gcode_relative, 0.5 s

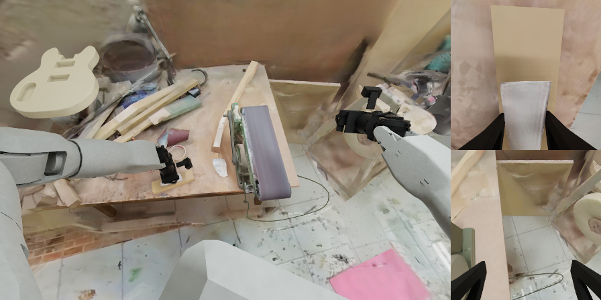R 739 -111 394, 71 26 -65, 33 -94 -1, 78. L 425 467 42, 5 -4 -100, -73 -69 0, 38. Base. Head 24 58. Camera 128 78 968, 49 21 -85, 40 -92 0

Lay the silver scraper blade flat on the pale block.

T1 G91 G1 X0.0 Y0.0 Z0.0 A0.0 B0.0 C0.0 S79.6
T2 G91 G1 X0.2 Y-0.5 Z-0.6 A0.0 B0.0 C0.0 S55.0
